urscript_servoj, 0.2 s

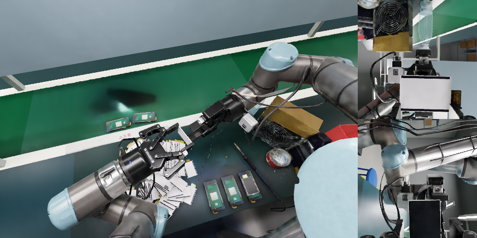R joints 67 -72 97 -25 -43 -90, 408 -66 312, -34 94 0, 0 0 100, 60. L joints 58 -76 139 -243 -129 0, 397 -37 334, 34 -94 0, 94 34 0, 63. Camera 224 23 735, 48 -13 -87, -26 -97 0
servoj([1.1653, -1.2605, 1.6996, -0.4430, -0.7484, -1.5673]) # right
rq_move(79) # right
servoj([1.0181, -1.3287, 2.4313, -4.2428, -2.2476, 0.0042]) # left
rq_move(71) # left

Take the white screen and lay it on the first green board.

servoj([1.1702, -1.2650, 1.7065, -0.4452, -0.7424, -1.5655]) # right
rq_move(80) # right
servoj([1.0101, -1.3249, 2.4251, -4.2402, -2.2409, 0.0053]) # left
rq_move(104) # left
